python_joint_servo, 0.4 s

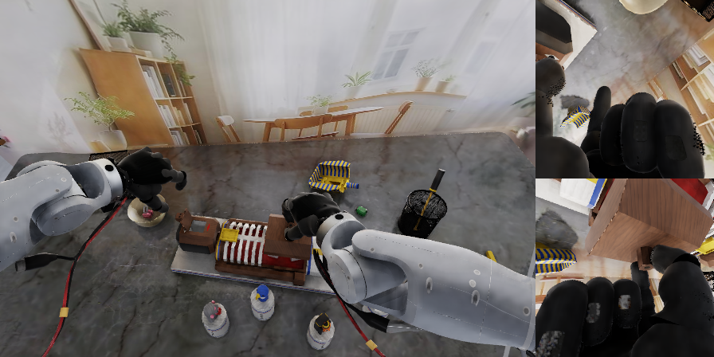R joints -44 -44 7 -104 -19 38 -5, 474 -54 125, 10 63 -77, -99 17 0, 12, tips -7 -139 213, 3 -150 192, -6 -114 116, 1 -118 100, 4 -112 83. L joints 41 -32 -23 -88 45 -12 -5, 534 208 156, -9 -24 -97, 94 -34 0, 43, tips -24 140 199, -14 189 192, -14 134 98, -5 130 90, 3 129 80. Camera 93 -19 711, 66 1 -75, -1 -100 -2
right.servo_j([-0.766, -0.760, 0.125, -1.820, -0.332, 0.655, -0.093])
right.gripper.move(0.012)
right.move_thumb(-0.007, -0.139, 0.213)
right.move_index(0.003, -0.150, 0.192)
right.move_middle(-0.006, -0.114, 0.116)
right.move_ring(0.001, -0.118, 0.100)
right.move_little(0.004, -0.112, 0.083)
left.servo_j([0.723, -0.564, -0.408, -1.542, 0.790, -0.208, -0.095])
left.gripper.move(0.043)
left.move_thumb(-0.024, 0.140, 0.199)
left.move_index(-0.014, 0.189, 0.192)
left.move_middle(-0.014, 0.134, 0.098)
left.move_ring(-0.005, 0.130, 0.090)
left.move_little(0.003, 0.129, 0.080)

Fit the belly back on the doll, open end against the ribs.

right.servo_j([-0.790, -0.745, 0.118, -1.850, -0.343, 0.675, -0.118])
right.gripper.move(0.000)
right.move_thumb(-0.007, -0.140, 0.212)
left.gripper.move(0.042)
